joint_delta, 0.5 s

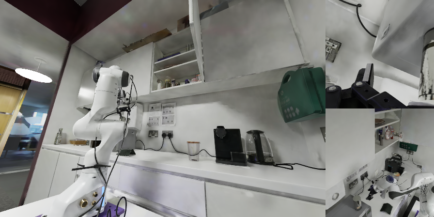R joints 44 -9 0 -106 -23 130 21, 501 409 779, 61 16 -78, -46 86 -19, 87. Camera -363 -576 545, 83 49 26, 50 -87 4

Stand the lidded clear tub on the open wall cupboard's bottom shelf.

R365494487366280488294500
